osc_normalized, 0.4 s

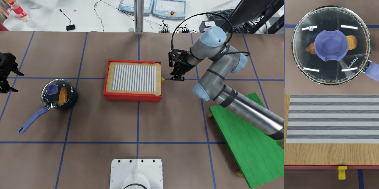R 552 -202 128, 1 26 -97, 100 -5 0, 29. L 456 530 238, 0 0 -100, -100 0 0, 76. Camera 188 -20 788, 36 -1 -93, 0 -100 1

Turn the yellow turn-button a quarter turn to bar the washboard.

[0.002, 0.000, 0.000, 0.000, 0.000, 0.000, 0.32, 0.000, 0.000, 0.000, 0.000, 0.000, 0.000, -0.74]
